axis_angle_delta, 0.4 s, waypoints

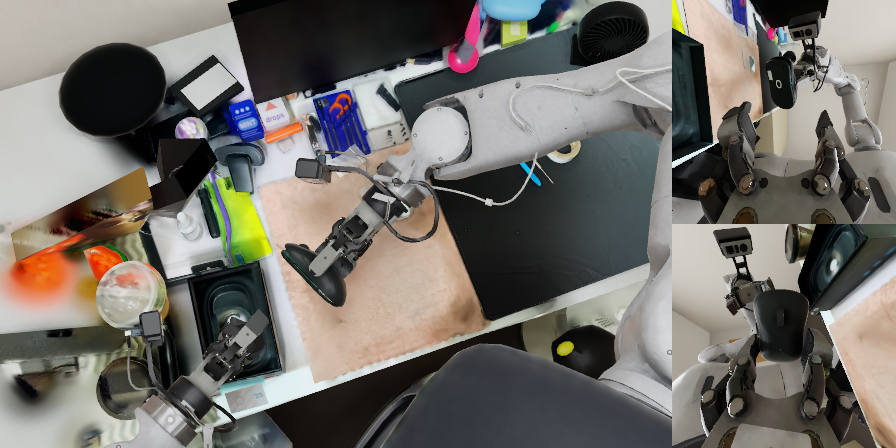R 355 -124 190, 12 95 -29, -2 -29 -96, 60. L 372 -7 219, -1 -98 -20, -13 -19 97, 81. Camera 225 5 1162, 15 -19 -97, -78 -63 0

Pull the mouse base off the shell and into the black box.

right position: 0.1 0.2 1.3; rotation: 0.99 -0.08 -0.11 9.1; gripper: 2.0
left position: -0.7 -3.3 -0.4; rotation: -0.69 0.56 -0.46 8.7; gripper: 7.7
